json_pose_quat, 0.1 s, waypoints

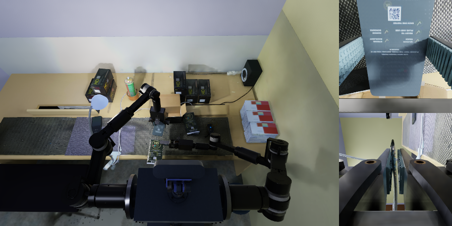R 379 92 136, 9 100 -1, 0 -1 -100, 6. L 509 114 146, 0 0 -100, 19 98 0, 73. Camera -106 18 1300, 53 2 -85, 1 -100 -2
{"right": {"position": [0.379, 0.092, 0.136], "rotation": [0.702, -0.710, 0.033, -0.033], "gripper": 0.006}, "left": {"position": [0.509, 0.114, 0.146], "rotation": [0.002, -0.096, -0.995, 0.002], "gripper": 0.073}}

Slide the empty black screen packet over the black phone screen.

{"right": {"position": [0.383, 0.093, 0.137], "rotation": [0.705, -0.707, 0.035, -0.036], "gripper": 0.005}, "left": {"position": [0.509, 0.114, 0.145], "rotation": [0.001, -0.092, -0.996, 0.003], "gripper": 0.069}}
